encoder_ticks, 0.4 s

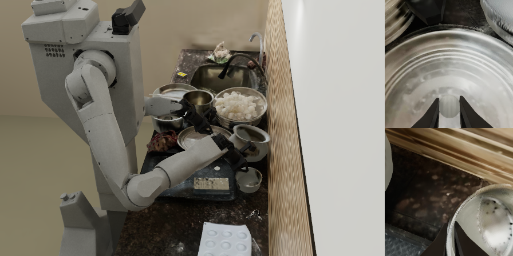R joints -33 -38 60 102 -79 -41 -43, 594 -63 78, 57 22 -79, 36 -93 0, 8. L joints -23 10 -8 -125 39 50 -44, 427 224 67, 65 15 -75, 24 -97 1, 21. Camera 503 -1543 1299, -8 82 -56, 100 9 0
1671,1615,2730,3204,1145,1580,1562,8,1781,2167,1960,628,2487,2621,1544,21

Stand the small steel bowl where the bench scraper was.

1692,1542,2729,3292,1090,1617,1503,0,1783,2198,1917,621,2469,2615,1566,7
